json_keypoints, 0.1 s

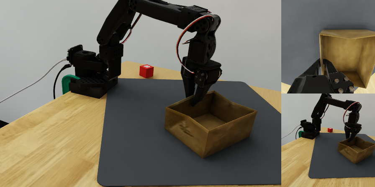R 244 -63 45, -1 0 -100, 81 -59 -1, 1. Camera 279 -501 263, -30 85 -43, 93 35 6
{"arm": {"points": [244.5, -63.1, 165.2, 235.2, -56.2, 45.3, 252.5, -68.9, 45.2]}}

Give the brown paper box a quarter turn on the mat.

{"arm": {"points": [246.2, -63.3, 174.2, 236.3, -56.5, 54.4, 252.5, -68.3, 54.1]}}
